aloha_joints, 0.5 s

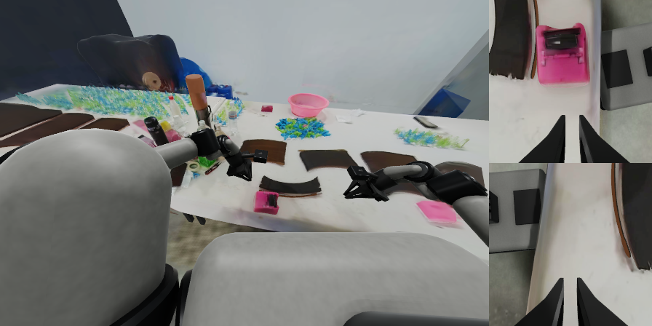R joints 49 68 65 -135 19 12 -91, 342 -309 176, 4 50 -87, 100 -8 0, 10. L joints -34 57 -47 -134 0 40 -66, 407 48 197, -9 -45 -89, -98 19 0, 10. Torso joints 640. Base. Camera 63 61 632, 70 1 -72, 0 -100 -1
[-0.592, 1.003, -0.816, -2.337, -0.001, 0.692, -1.153, 0.12, 0.861, 1.188, 1.129, -2.355, 0.338, 0.204, -1.587, 0.11, 0.640, 0.000, 0.000, 0.000]

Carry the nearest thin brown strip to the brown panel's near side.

[-0.592, 1.003, -0.816, -2.337, -0.001, 0.692, -1.152, 0.12, 0.861, 1.188, 1.128, -2.355, 0.338, 0.204, -1.587, 0.11, 0.640, 0.024, -0.005, 0.009]
